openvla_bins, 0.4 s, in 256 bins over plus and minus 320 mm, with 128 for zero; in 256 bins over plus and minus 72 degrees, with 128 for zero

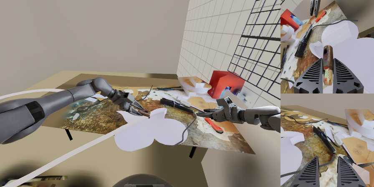R 423 130 776, -30 11 95, 90 -30 31, 61. L 6 126 768, 69 52 51, -28 84 -47, 33. Base. Camera 599, 1 -86 -50

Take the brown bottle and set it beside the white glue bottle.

164 148 115 111 148 138 132 128 128 128 128 128 128 0 128 128 128
